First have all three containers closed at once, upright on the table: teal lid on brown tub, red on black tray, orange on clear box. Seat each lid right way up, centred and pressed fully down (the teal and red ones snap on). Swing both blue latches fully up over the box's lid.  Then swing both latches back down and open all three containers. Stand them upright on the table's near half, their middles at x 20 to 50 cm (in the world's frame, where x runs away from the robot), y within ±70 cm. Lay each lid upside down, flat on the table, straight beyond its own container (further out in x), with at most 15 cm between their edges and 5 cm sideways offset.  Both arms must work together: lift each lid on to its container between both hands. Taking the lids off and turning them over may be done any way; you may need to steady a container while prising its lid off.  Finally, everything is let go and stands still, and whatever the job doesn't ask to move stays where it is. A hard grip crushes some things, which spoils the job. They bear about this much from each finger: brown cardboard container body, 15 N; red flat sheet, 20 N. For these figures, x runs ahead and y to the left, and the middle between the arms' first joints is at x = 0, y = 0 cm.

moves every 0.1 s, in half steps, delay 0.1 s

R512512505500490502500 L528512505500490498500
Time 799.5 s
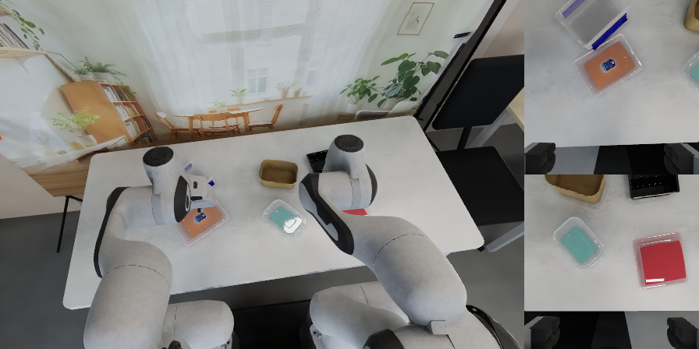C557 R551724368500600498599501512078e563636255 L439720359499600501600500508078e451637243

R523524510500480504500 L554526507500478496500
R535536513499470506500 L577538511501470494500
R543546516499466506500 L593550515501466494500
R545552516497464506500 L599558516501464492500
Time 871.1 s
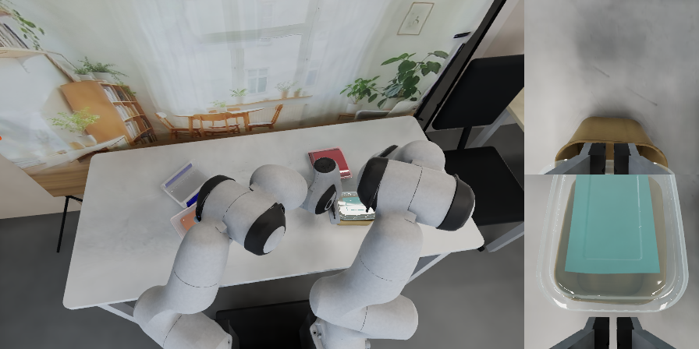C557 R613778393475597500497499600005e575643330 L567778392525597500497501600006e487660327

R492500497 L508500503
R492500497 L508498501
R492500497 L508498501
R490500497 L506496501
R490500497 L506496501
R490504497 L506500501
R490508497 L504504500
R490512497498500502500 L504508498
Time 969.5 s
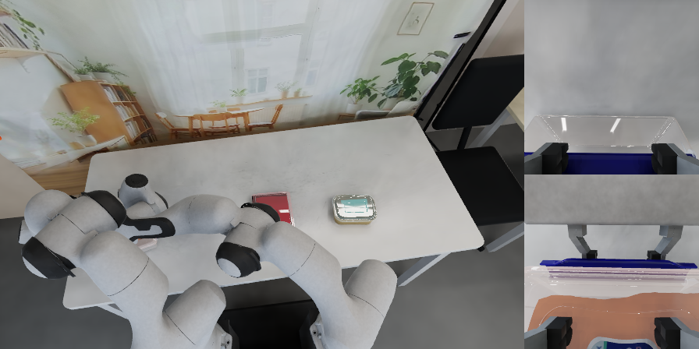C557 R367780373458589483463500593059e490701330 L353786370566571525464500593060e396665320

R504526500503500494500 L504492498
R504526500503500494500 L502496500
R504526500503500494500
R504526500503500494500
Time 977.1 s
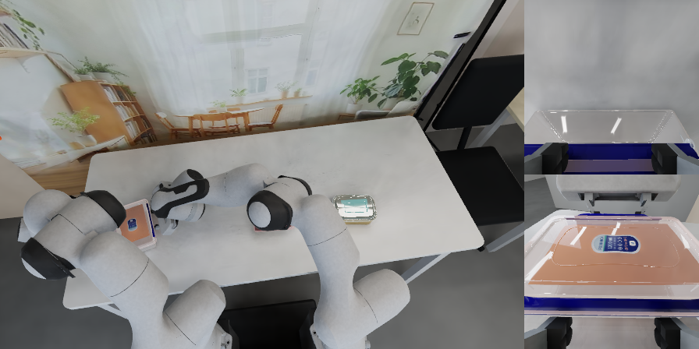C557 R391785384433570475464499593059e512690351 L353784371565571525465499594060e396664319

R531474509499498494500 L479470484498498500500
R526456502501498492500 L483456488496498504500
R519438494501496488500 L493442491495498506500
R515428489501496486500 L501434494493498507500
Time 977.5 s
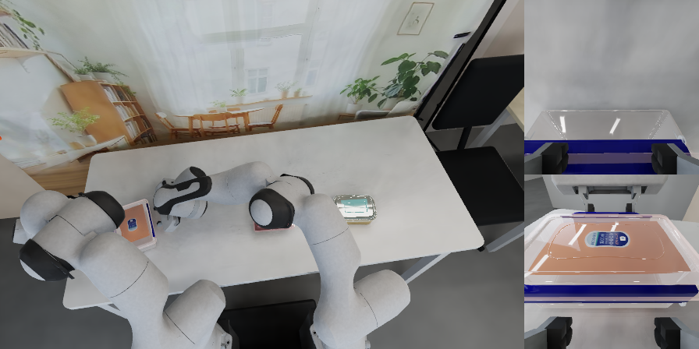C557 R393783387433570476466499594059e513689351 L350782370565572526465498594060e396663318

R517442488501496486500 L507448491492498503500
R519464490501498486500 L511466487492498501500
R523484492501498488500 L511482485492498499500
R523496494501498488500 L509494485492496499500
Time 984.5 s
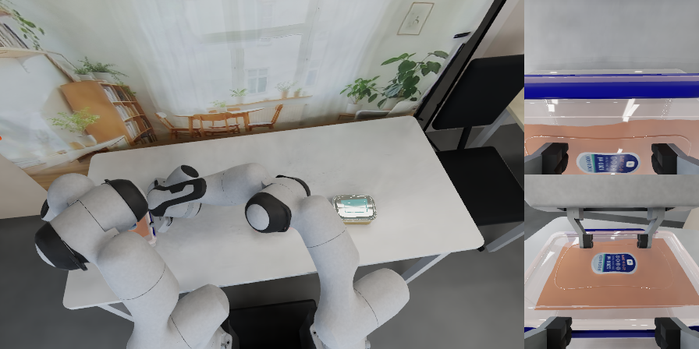C557 R388780384434571474464501593060e510689349 L366779376548586518465500594060e412651319

R529538509 L513522493
R526542506 L513522493
R516544502 L513522493
R508542497 L515522493
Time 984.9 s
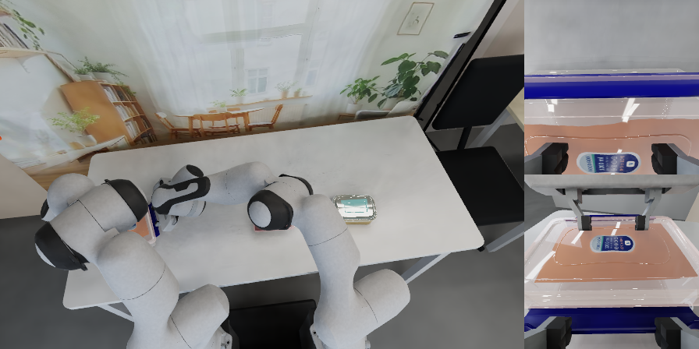C557 R392784387435571474464501593060e512690351 L366779376547586518465500594060e412651319

R499538492 L515522493
R493530493 L515522493
R492514497 L515522493
R490508501 L515522493
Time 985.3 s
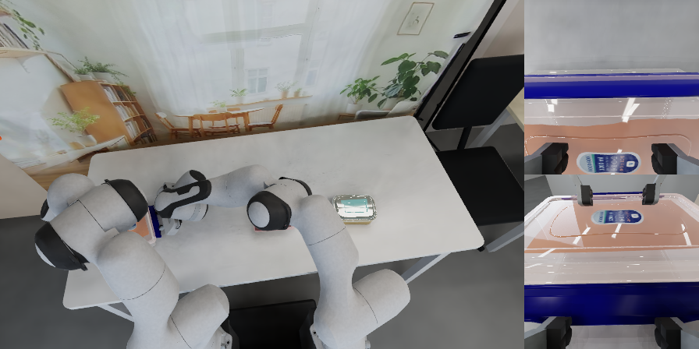C557 R393791386435571474464501593060e512694352 L366779376547586518465500594060e412651319

R488504501 L515522493
R488504501 L515522493
R486504501 L515522493
R484504498 L515522493
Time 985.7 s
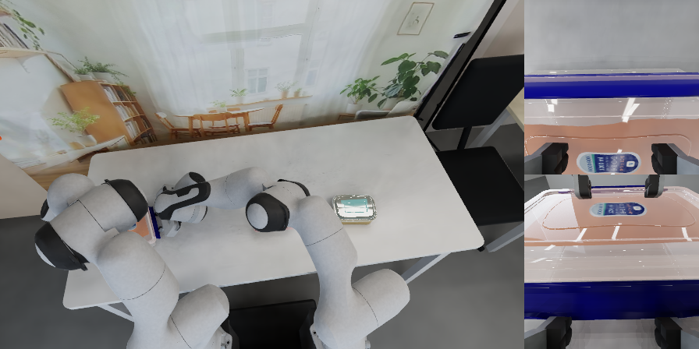C557 R392793385435571474464501593060e510697351 L366779376547586518465500594060e412651319

R482504498 L515522493
R484500500 L515522493
R490498503 L515522493
R493496505 L515522493
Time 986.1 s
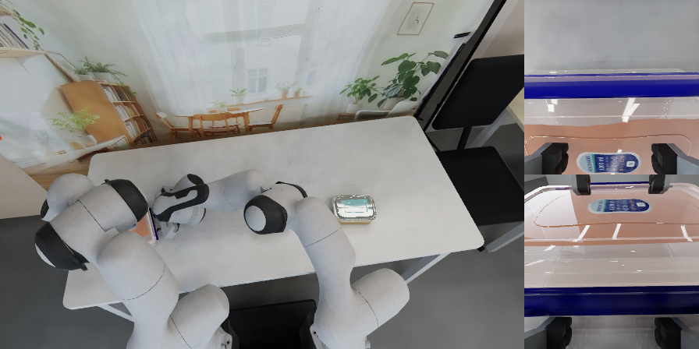C557 R390795384434571474464501593060e509699351 L366779376547586518465500594060e412651319

R497494506 L515522493
R499492506 L515522493
R500492504 L515522493
R500492502 L515522493
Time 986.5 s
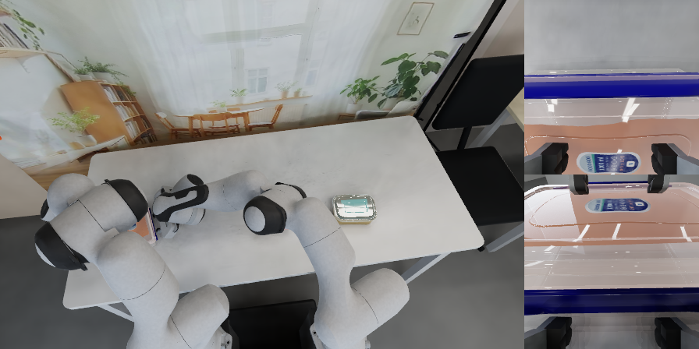C557 R389795384434570474464501593060e509699351 L366779376547586518465500594060e412651319

R500494500 L515522493
R500494500 L515522493
R502496500 L515522493
R502496500 L515522493
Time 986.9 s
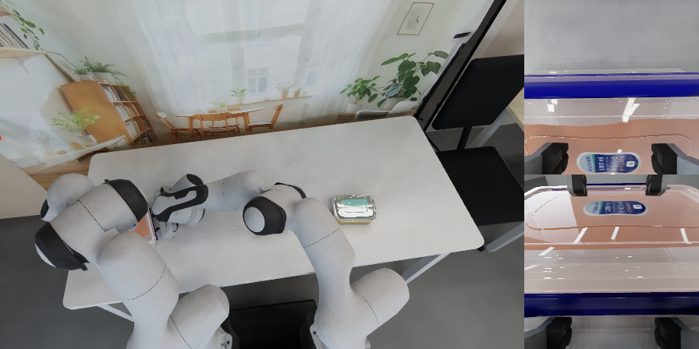C557 R389795385434571474464500593060e508699351 L366779376547586518465500594060e412651319

R504496500 L515522493
R504496500 L515522493
R504496498 L515522493
R502496496 L515522493
R502498496 L515522493
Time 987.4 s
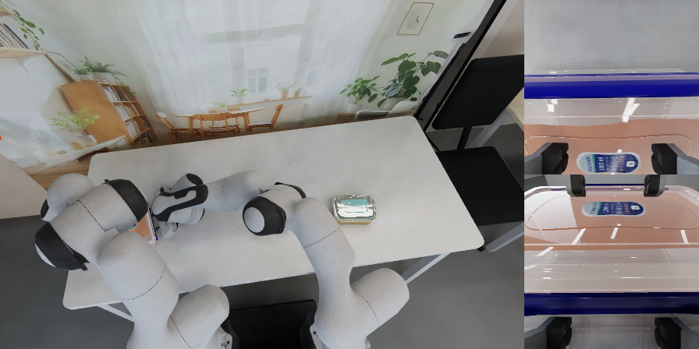C557 R389794385434571475464500593060e508699350 L366779376547586518465500594060e412651319

R503500494 L515522493
R504500496 L515522493
R504500496 L515522493
R504500498 L515522493
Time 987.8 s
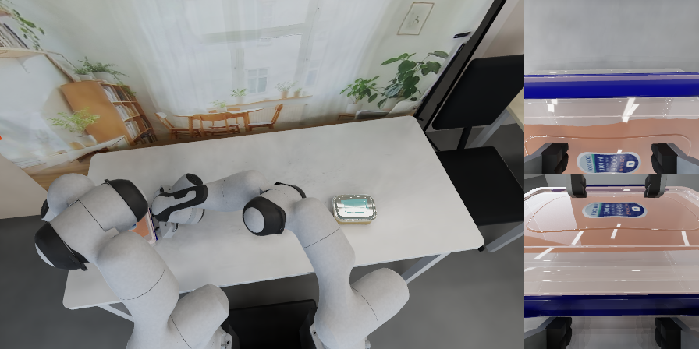C557 R389794385434571475464500593060e508699350 L366779376547586518465500594060e412651319

L515522493
L515522493
L515522493
L515522493
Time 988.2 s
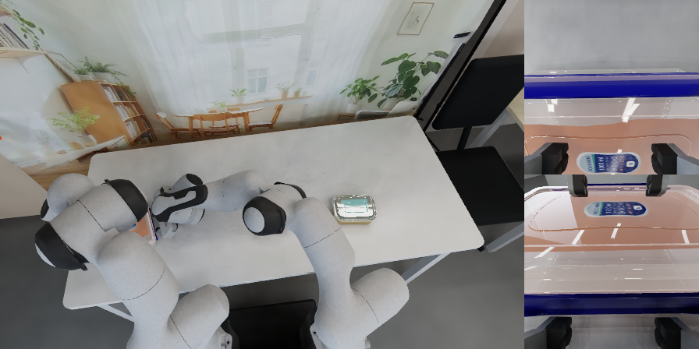C557 R389794385435571475464500593060e509698350 L366779376547586518465500594060e412651319

R511492507500498502500 L513510495500498500500
R523486514 L510498497500498498500
R525458516503496494500 L510486497
R523430512505496488500 L508474499500496496500
R514436503505496488500 L508474499500496496500
R509424495506496482500 L502464498503496492500
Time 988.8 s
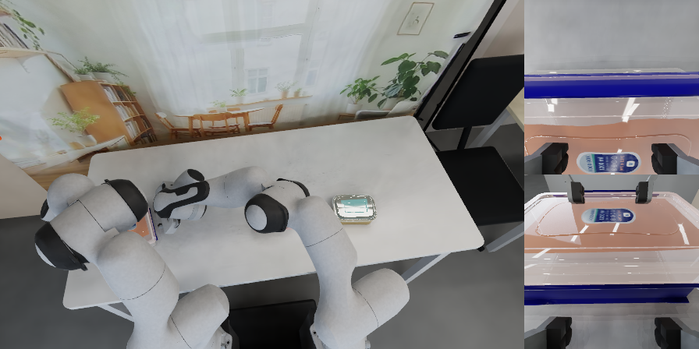C557 R392789388436573476465500594060e510694350 L366779376547586518465500594060e412651319

R505420490506496478500 L494456497503494488500
R503436488506496478500 L490456497503494490500
R478444480506496478500 L478462494505494486500
R455458472508496479500 L471468489508496481500
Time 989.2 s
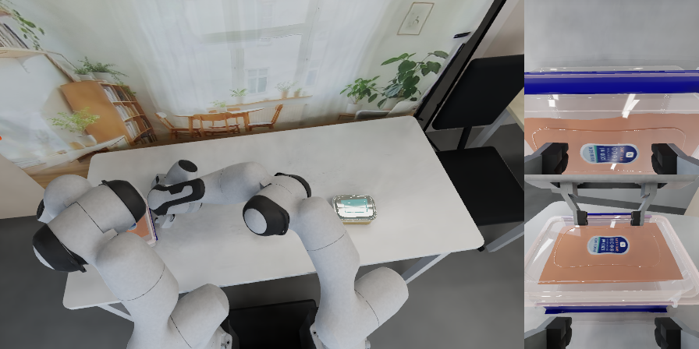C557 R392778388442579478464500593060e509684346 L365777376551584519464501593060e411651318

R431478463508498481500 L465476487508496477500
R413492462506498484500 L461486488510498477500
R420504470503498488500 L465494493510498483500
R427520481503498492500 L466500497512500481500
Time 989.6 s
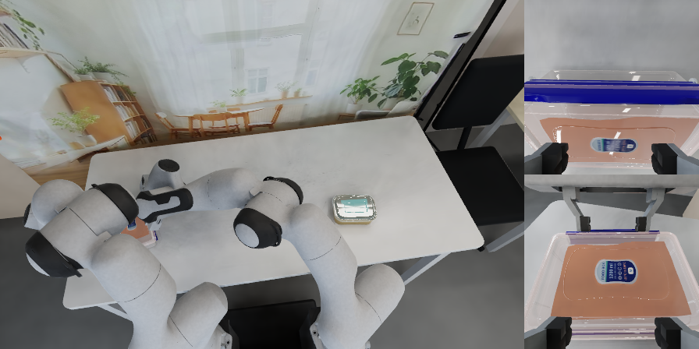C557 R385772382450584481464500593060e503682339 L361774373558578522463502593060e407652317

R436534492503498494500 L468500501512500481500
R448542499 L472498503512500483500
R459548504 L479504506509500489500
R469548507 L487510509507500493500
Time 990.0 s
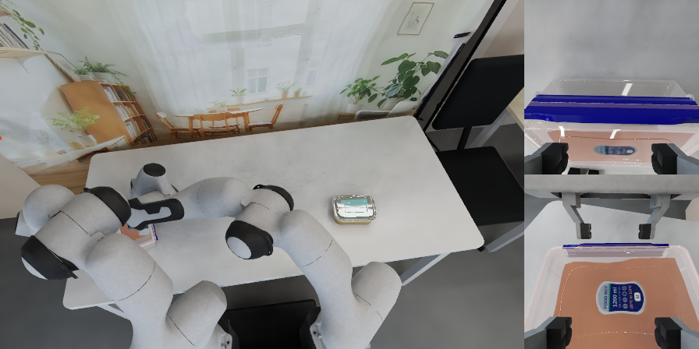C557 R378772379453586482464500593060e498685335 L357775371564573524463502593060e403656317

R477546508 L495514512507500495500
R481542506 L499512514506500497500
R482538504 L499510512506498497500
R482536504 L497508510506498499500
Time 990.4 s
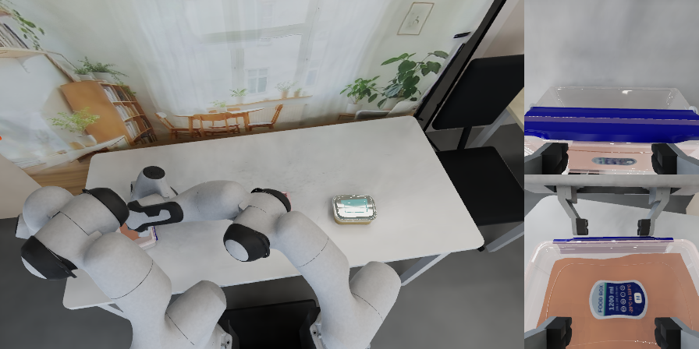C557 R377777379453587482464500593060e496690335 L356778371565572524463502593060e400659318

R482536502 L497508510506498499500
R484536502 L497510510
R484532502 L497510510
R484526502 L497508510
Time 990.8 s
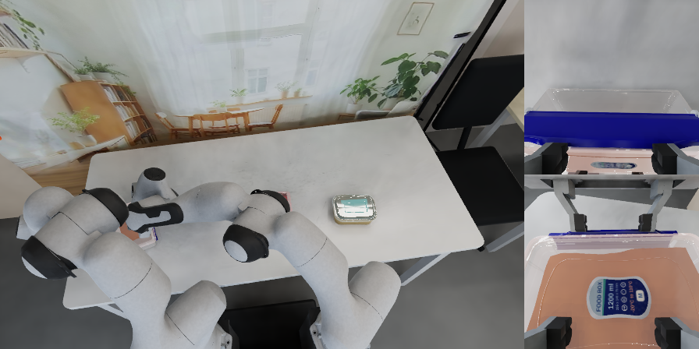C557 R377780379454587482464501593060e496692336 L356779371566571525463502593060e400660318

R484526502 L499508510
R484526502 L501508510
R484526502 L501508510
R486526501 L501508510
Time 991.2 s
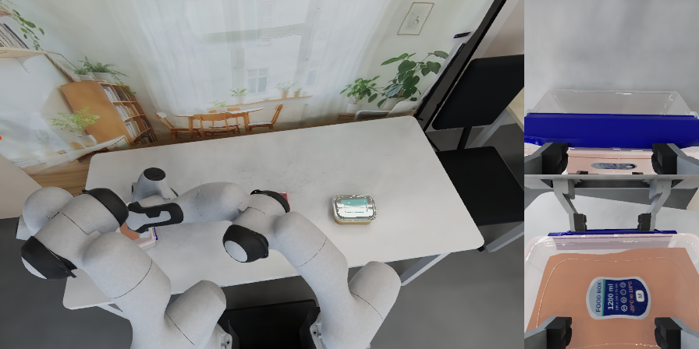C557 R376780380453587482464500593060e496693336 L355779371566571525463501593060e399660318

R488526501 L501508508
R490526501 L501508506
R492526501 L503508506
R492524501 L503508506
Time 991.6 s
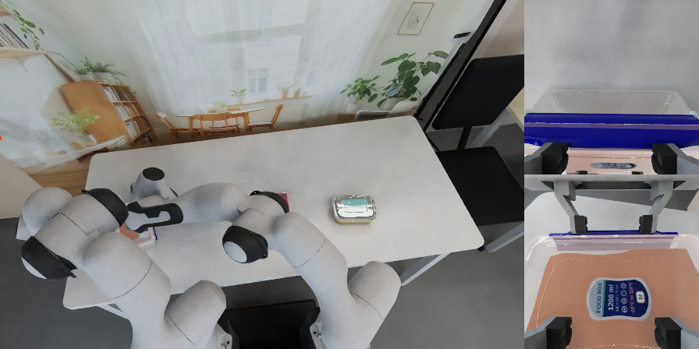C557 R376780380453587482464500593060e495694335 L355779371566571526463501593060e399660318

R492526501 L503508506
R492526499 L498508504
R492524499 L492508501
R492524499 L488508501
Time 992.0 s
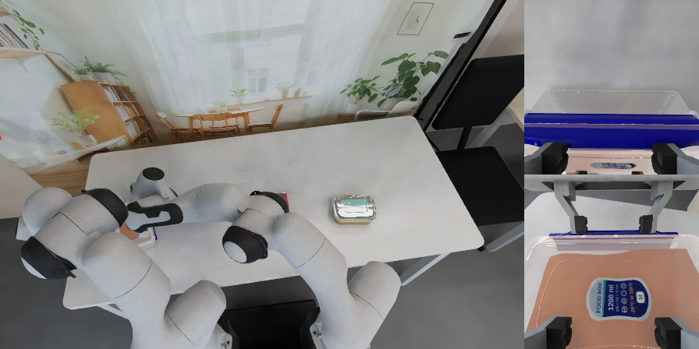C557 R375780380453587482464500593060e495694335 L355779371566571526463500593060e399660318

R494524499 L484508498
R494524499 L482508498
R494524499 L482510498
R494524499 L482512498
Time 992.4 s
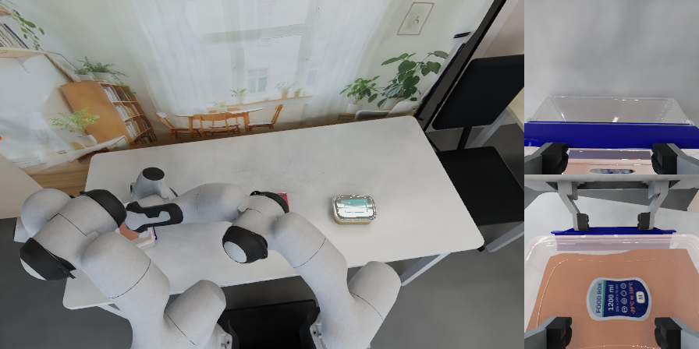C557 R375780380453587482464500593060e495694335 L352780371565571527462500592060e398661318

R494524499 L482514498
R494524499 L486520499
R494524499 L490524501
R494524499 L494526501
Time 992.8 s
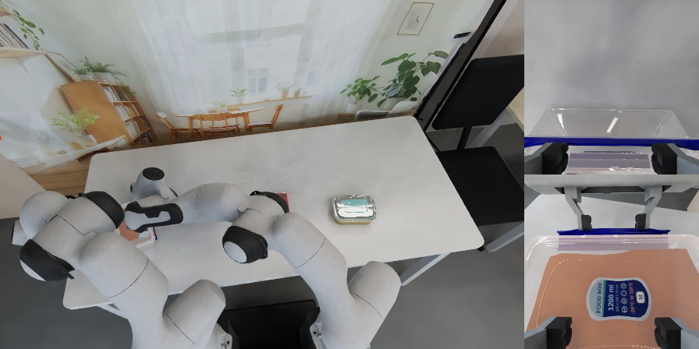C557 R375780380453587482464500593060e495694335 L350783370565571527461500592060e396664318

R494524499 L498526504
R494524499 L502524504
R494524499 L499522506
R494526499 L497518508
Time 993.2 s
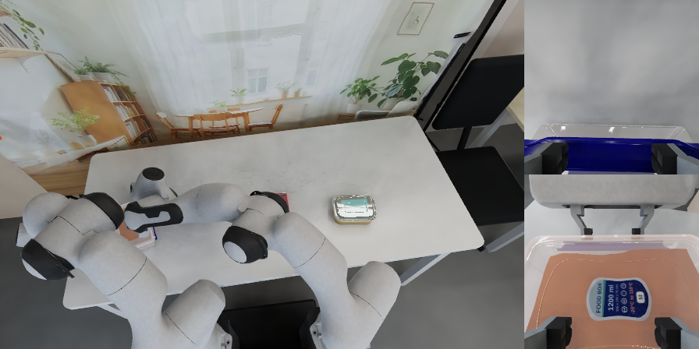C557 R375780380453587482464500593060e495694335 L350789369567570525463502593060e394668320

R494524499 L495514508
R494526499 L495510508
R494526499 L499504510
R494524499 L501502510
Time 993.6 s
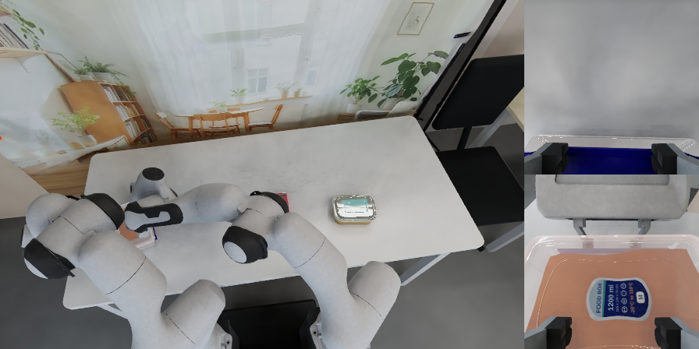C557 R375780380453587482464500593060e495694335 L352793370567570525463502593060e393670321

R494524499 L503500510502496504500
R496526500 L503498508502496504500
R496526500 L499494506
R496524500 L498492504
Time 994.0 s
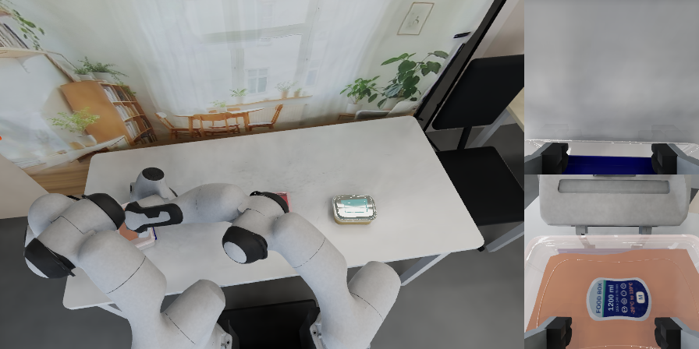C557 R375780380453586482464500593060e495694335 L353794371567569526463502593060e392671322

R496524500 L498490504
R496526500 L498490504
R496524500 L498490504
R496524500 L500490502
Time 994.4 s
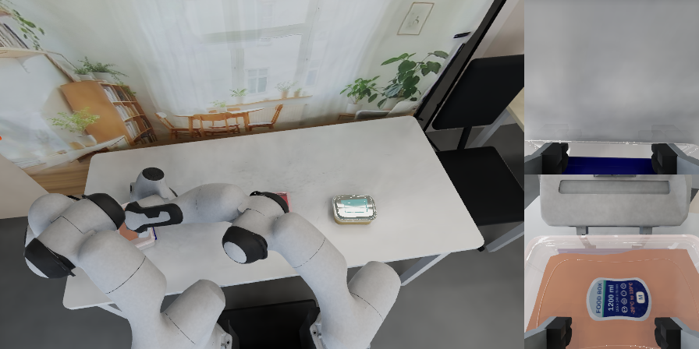C557 R375780380453586482464500593060e495694335 L352794371567569526462501593060e392671322

R496524500 L500490500
R496524500 L502490498
R496524500 L504490496
R496524500 L504490496
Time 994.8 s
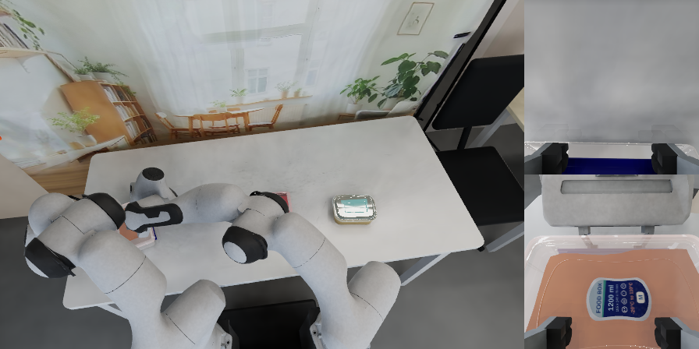C557 R375780380453586482464500593060e495694335 L352794372566570527462501592060e393671322

R496526500 L502492496
R496526500 L500496496
R496524500
R496524500
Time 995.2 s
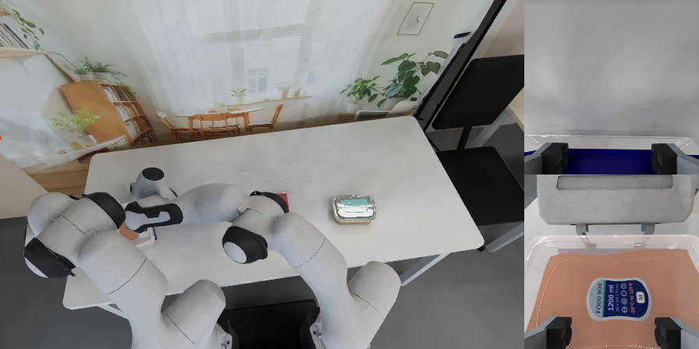C557 R375780380453586482464500593060e495694335 L352793371566570527462500592060e393670321

R496524500
R496524500
R496524500
R496524500
R496510502502498496500 L492502499
R498496504503498492500 L484500496
R499480506505498488500 L478500494500502500491
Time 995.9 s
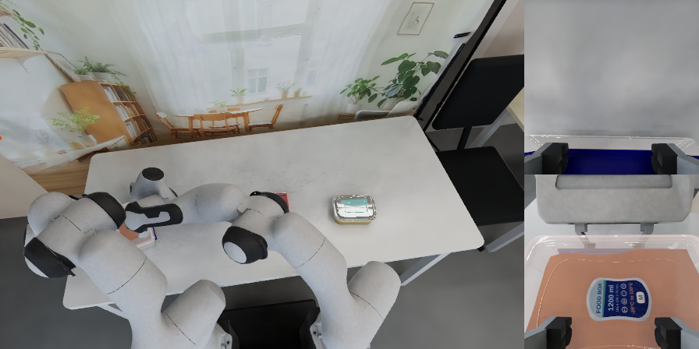C557 R375780380453587482463500593060e495694335 L352793371566571527462501592060e394669321

R501466508505498486500 L472498495500502500491
R520462518508500483484 L472492495500504504500
R540458528508500479484 L472488495497504506500
R559466534508502477479 L478484496495504510490
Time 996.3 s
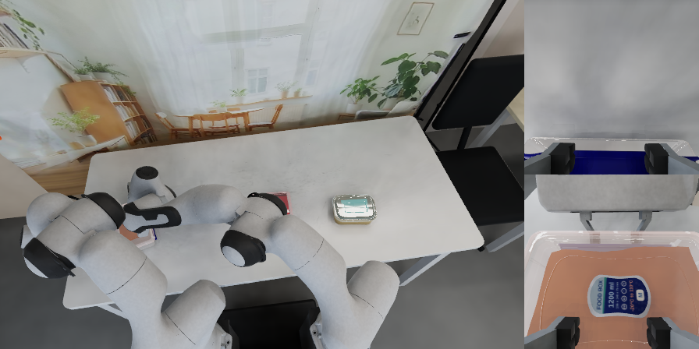C557 R376779380459590483462500592048e494694334 L350792370564572527461500592050e393669321

R571472535508502477491 L484478496493504513490
R579480532508502477472 L492476497490504517486
R580484524508502477490 L498474496490504517495
R563484514506502482492 L505478494489504513494
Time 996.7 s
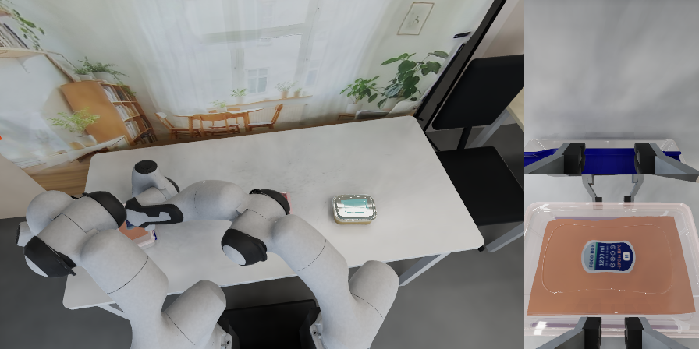C557 R385778386471595488462500593008e495690334 L347790371559576527461498592028e395668321

R546496504503500488508 L505478490489502511496
R532506499503500492500 L505482488489502509490
R526514497 L503482488489500509500
R518508498 L503486488489500507506
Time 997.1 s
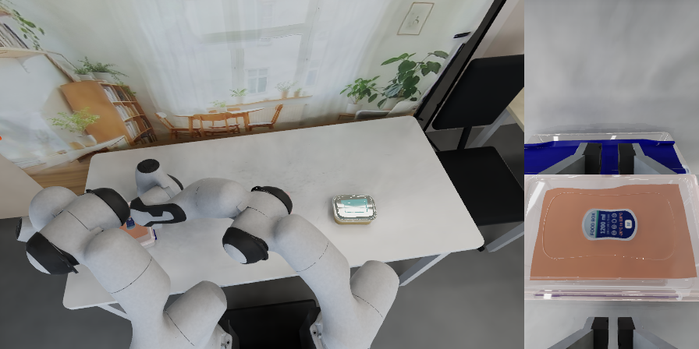C557 R391780388477597490462501592006e496687334 L347788371555580525462497593014e398664322

R512506501 L503486490489500507491
R506504503 L503488490489500505491
R502506504 L503488490489500505500
R500508504 L503488490489500505505
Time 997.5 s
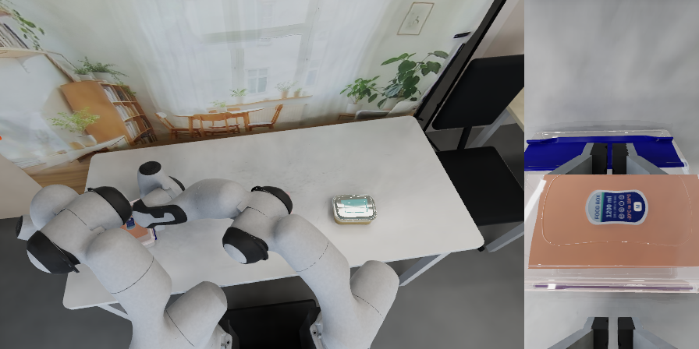C557 R393782387479597489462502592006e496687334 L347786371552582524463497593005e400662321

R497512506 L503488490489500507500
R497516506 L503488492489500507500
R495510506 L503490492489500505500
R495504506 L503492492490500503500
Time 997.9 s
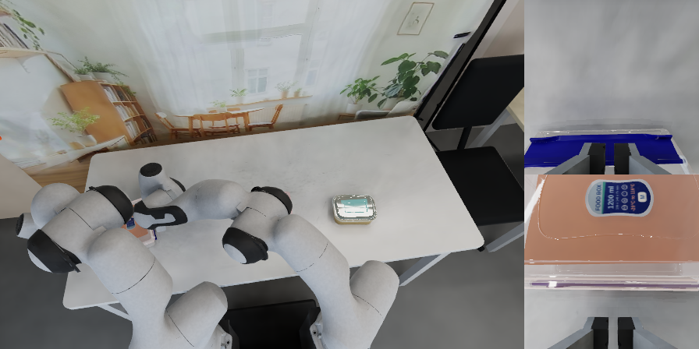C557 R393784387479597489462502592006e496688334 L347785371550584523463497593006e401661321

R493498507 L503494492492500501500
R493494507 L501496492492498501500
R493494507 L501498492492498499500
R493494507 L501496494494500499500
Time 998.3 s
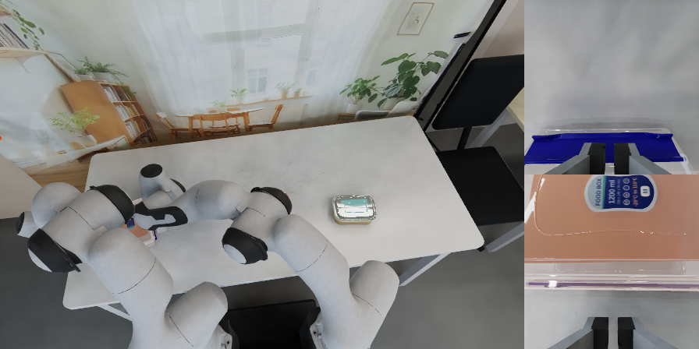C557 R393785387479597489462502593006e496688334 L347785370549584522463498593006e402660321

R495496506 L500498496
R498498504 L502498500
hold
hold
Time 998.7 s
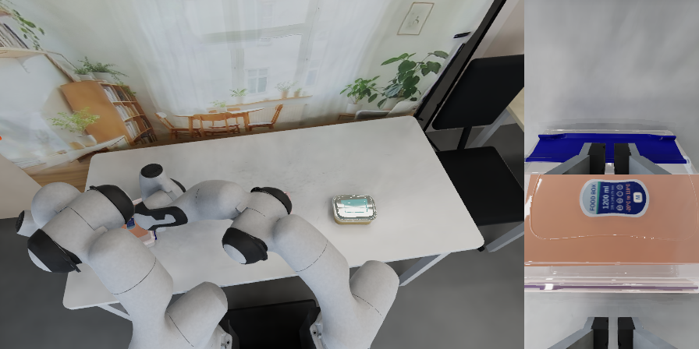C557 R392785388478597491462500593006e496688334 L347784369549585520463500593006e402660321

hold
R498500498 L506500503
R494500497 L510500505
R488500495 L512500505
R485500493 L514498505
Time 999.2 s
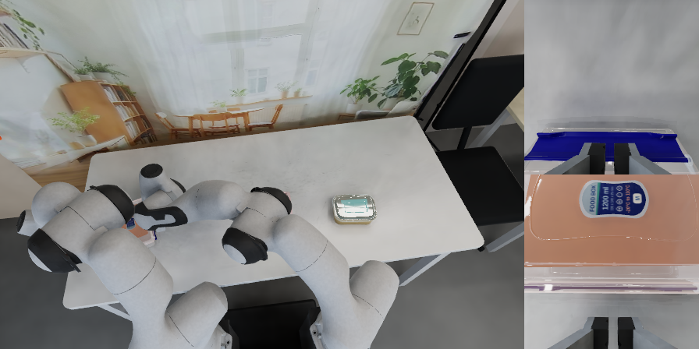C557 R392785388477597491462500593006e496688334 L348785370549585519463500593006e402660321

R482500494 L516498506
R480500496 L516498506
R478500498 L515498507
R476502498 L515500509
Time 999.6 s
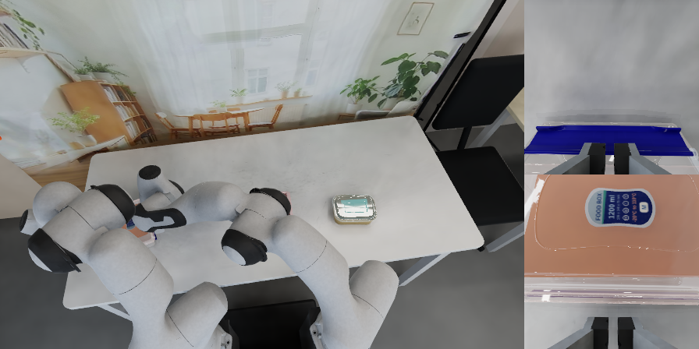C557 R391784386477597491461500592006e495689333 L350784370550584519463501593006e403659321

R478502500 L513500507
R478502498 L515502509
R478502498 L515502509
R478502496 L517502510
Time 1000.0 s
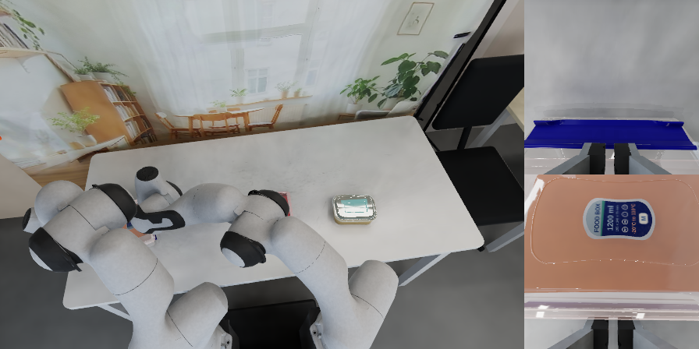C557 R389785386477597492462499592006e494690333 L352784371550585519463501593006e404658321

R478500496 L517502510
R480500494 L519502510
R480500494 L519502510
R481500492 L519502510
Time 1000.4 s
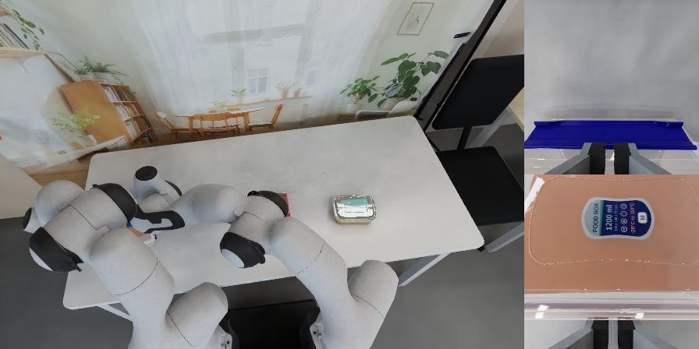C557 R388785386477597492461499592006e494691333 L351784371549585519463501593006e404658321

R483500492 L519502510
R483500492 L519502510
R483500492 L519502510
R481500492 L519502508
R483492492 L519492508
R483484492 L519484508
R483476492 L517476508
R483468492 L517470508
R481460490 L516466506
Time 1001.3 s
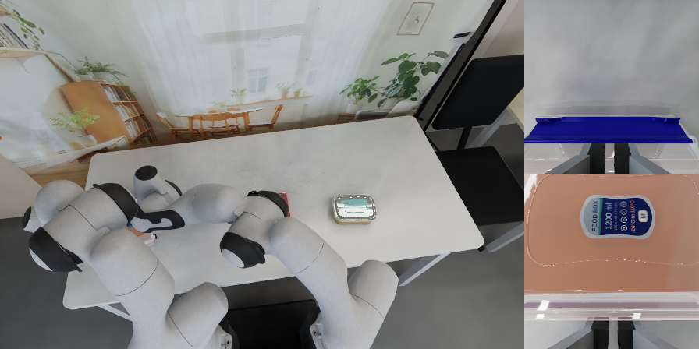C557 R388784386478597492462499592006e494691333 L352783371548585519463500593006e405657321

R481454488 L516466504
R473454483 L508470497
R468458477 L501474492
R458464472 L491484487499502494500
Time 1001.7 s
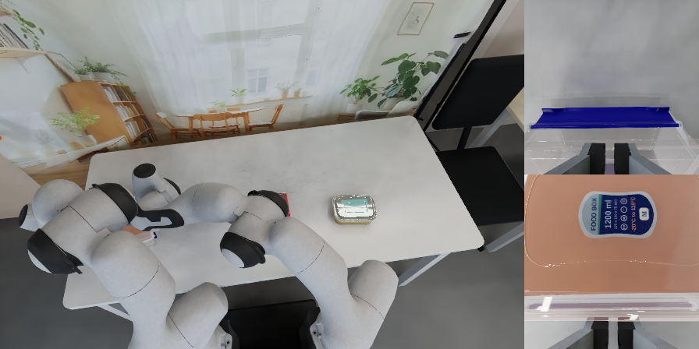C557 R387781387477597492462498592006e494691333 L351778372547586521462498592006e406655319

R451472469 L483490484499502494500
R447478471 L477496486499502492500
R444486475 L473500487499502492500
R450500479 L477508492499504492500
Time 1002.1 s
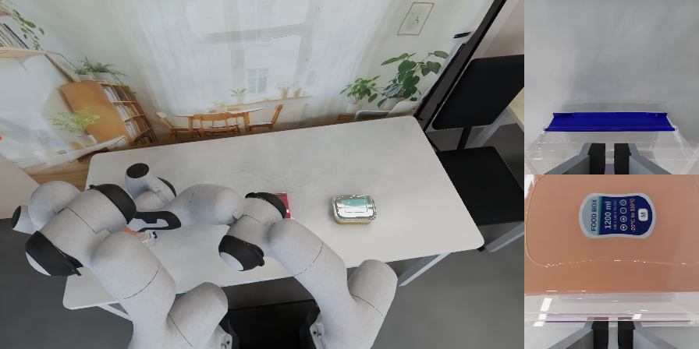C557 R385779385478597492461499592006e493691331 L348776369546586521461499592006e406654318

R457510484 L482518496499504492500
R467516489 L490528503499506492500
R475516492 L493536505501506492500
R479514492 L495538508501506492500
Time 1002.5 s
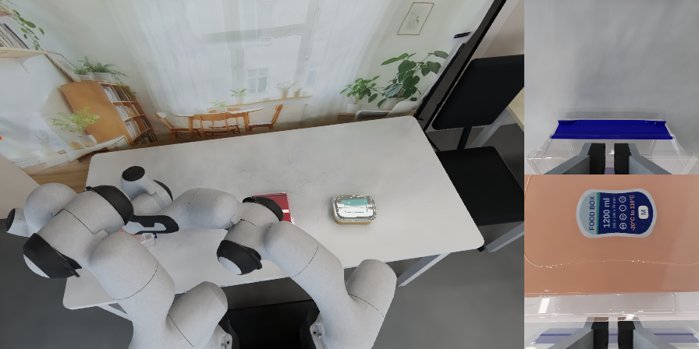C557 R381780383478597492461499592006e491696330 L345776367546587521460499592006e404655317

R480512494 L495538508501506492500
R480504494 L495530508503506492500
R481502492 L497524508503506492500
R488498495 L491518507505506492500
